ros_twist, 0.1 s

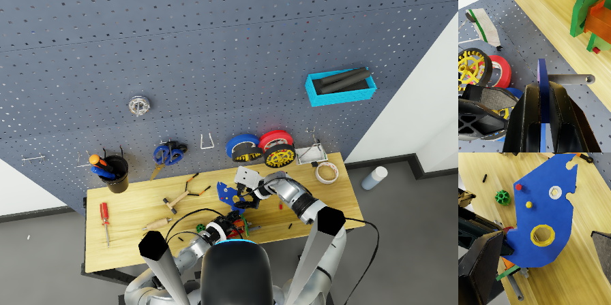R 322 -36 171, 10 64 -76, 94 -31 -14, 72. L 274 -23 131, 65 -66 -38, 2 51 -86, 6. Camera 6 17 1128, 43 -3 -90, -4 -100 1

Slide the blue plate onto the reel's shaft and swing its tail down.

right_twist: {linear: {x: 0.000, y: 0.000, z: 0.000}, angular: {x: 0.00, y: 0.00, z: 0.00}}
right_gripper: {position: 0.073}
left_twist: {linear: {x: 0.005, y: -0.020, z: -0.001}, angular: {x: 0.05, y: -0.02, z: -0.11}}
left_gripper: {position: 0.000}
